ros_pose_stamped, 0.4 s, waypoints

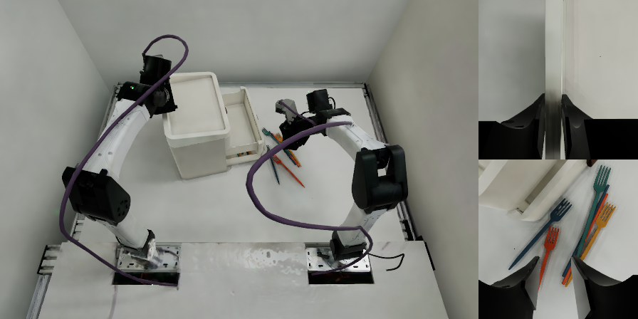R 378 -156 118, 29 58 -76, 84 -54 -9, 33. L 415 254 262, 69 18 -70, 25 -97 0, 15. Camera -175 12 950, 50 0 -87, 1 -100 0
right_pose: {position: {x: 0.3778, y: -0.1558, z: 0.1176}, orientation: {x: -0.831, y: -0.433, z: -0.283, w: 0.204}}
right_gripper: {position: 0.0334}
left_pose: {position: {x: 0.4149, y: 0.2541, z: 0.2621}, orientation: {x: -0.915, y: -0.117, z: -0.383, w: 0.051}}
left_gripper: {position: 0.0154}

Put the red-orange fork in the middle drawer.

right_pose: {position: {x: 0.3185, y: -0.1798, z: 0.0899}, orientation: {x: -0.915, y: -0.340, z: -0.198, w: 0.085}}
right_gripper: {position: 0.0339}
left_pose: {position: {x: 0.4159, y: 0.2539, z: 0.2563}, orientation: {x: -0.919, y: -0.118, z: -0.372, w: 0.051}}
left_gripper: {position: 0.0000}
